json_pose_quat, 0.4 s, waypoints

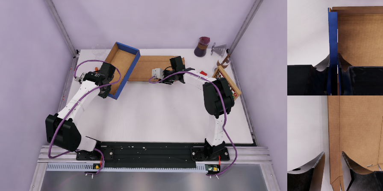R 453 -75 60, 36 62 -70, 90 -3 43, 29. L 292 263 160, 40 40 -83, 88 -43 22, 8. Camera -179 25 966, 49 2 -87, 1 -100 -2
{"right": {"position": [0.453, -0.075, 0.060], "rotation": [0.076, -0.609, -0.692, -0.379], "gripper": 0.029}, "left": {"position": [0.292, 0.263, 0.160], "rotation": [0.056, -0.794, -0.532, -0.287], "gripper": 0.008}}

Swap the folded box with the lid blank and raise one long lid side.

{"right": {"position": [0.457, -0.068, 0.060], "rotation": [0.077, -0.601, -0.696, -0.385], "gripper": 0.030}, "left": {"position": [0.294, 0.266, 0.166], "rotation": [0.055, -0.786, -0.537, -0.301], "gripper": 0.000}}
